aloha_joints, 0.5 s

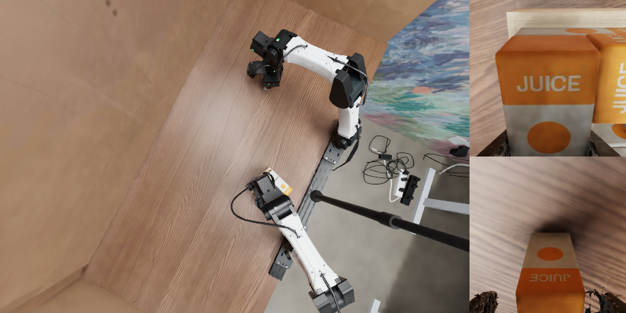R joints -13 125 104 -72 -1 -39, 405 -350 79, -1 1 -100, 44 -90 -1, 60. L joints -35 84 60 -65 0 -17, 203 111 113, 1 -1 -100, -31 -95 0, 36. Camera 366 72 964, 3 -6 -100, -90 -44 0
[-0.610, 1.467, 1.044, -1.127, -0.007, -0.297, 0.40, -0.232, 2.183, 1.821, -1.258, -0.013, -0.688, 0.67]

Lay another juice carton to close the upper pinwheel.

[-0.607, 1.483, 1.046, -1.135, -0.006, -0.285, 0.28, -0.232, 2.187, 1.821, -1.256, -0.011, -0.688, 0.67]
